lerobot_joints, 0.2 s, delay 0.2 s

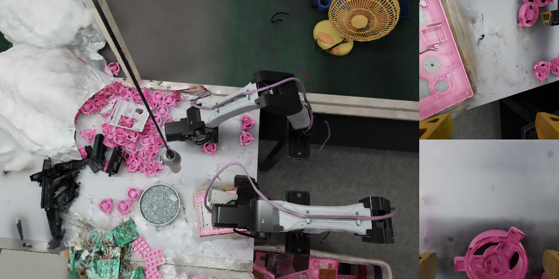R joints 12 115 76 -51 11 99, 359 -112 18, 4 -18 -98, -100 -7 -3, 79. L joints 2 69 56 -67 27 1, 219 94 158, 17 -46 -87, -5 -89 45, 62. Camera 295 203 1088, 2 -27 -96, -100 -8 0
{"right_j1.pos": 12.4, "right_j2.pos": 115.4, "right_j3.pos": 76.1, "right_j4.pos": -50.7, "right_j5.pos": 10.7, "right_j6.pos": 98.7, "right_grip.pos": 84, "left_j1.pos": 2.4, "left_j2.pos": 69.3, "left_j3.pos": 56.5, "left_j4.pos": -67.4, "left_j5.pos": 27.4, "left_j6.pos": 0.5, "left_grip.pos": 66}

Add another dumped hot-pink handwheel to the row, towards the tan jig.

{"right_j1.pos": 12.4, "right_j2.pos": 117.2, "right_j3.pos": 76.0, "right_j4.pos": -50.8, "right_j5.pos": 9.1, "right_j6.pos": 98.5, "right_grip.pos": 81, "left_j1.pos": 4.5, "left_j2.pos": 69.0, "left_j3.pos": 56.5, "left_j4.pos": -67.9, "left_j5.pos": 27.2, "left_j6.pos": 0.5, "left_grip.pos": 67}
